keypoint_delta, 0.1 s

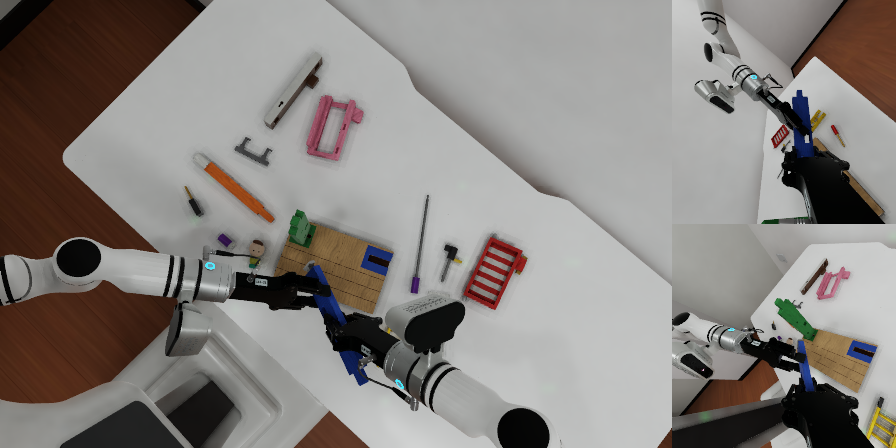R -1 704 -59, -61 73 31, 80 56 23, 17. L -30 707 -24, 90 42 -13, -44 78 -44, 38. Camera 843, 0 99 13, 100 0 0

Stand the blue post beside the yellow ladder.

R499500502512509502485490494 L500500500517470517484530483
